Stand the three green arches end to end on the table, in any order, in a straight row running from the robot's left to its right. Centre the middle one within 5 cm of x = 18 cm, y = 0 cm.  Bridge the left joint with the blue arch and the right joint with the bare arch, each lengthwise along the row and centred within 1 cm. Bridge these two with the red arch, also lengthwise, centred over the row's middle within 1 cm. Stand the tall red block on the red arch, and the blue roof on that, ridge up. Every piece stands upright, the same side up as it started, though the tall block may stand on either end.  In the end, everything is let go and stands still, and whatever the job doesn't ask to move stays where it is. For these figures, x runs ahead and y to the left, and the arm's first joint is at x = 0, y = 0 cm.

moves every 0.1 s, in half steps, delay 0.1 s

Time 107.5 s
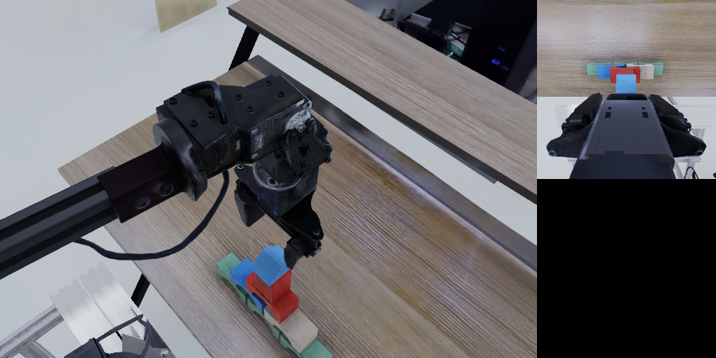C552 R505599306499600501431499572055

done
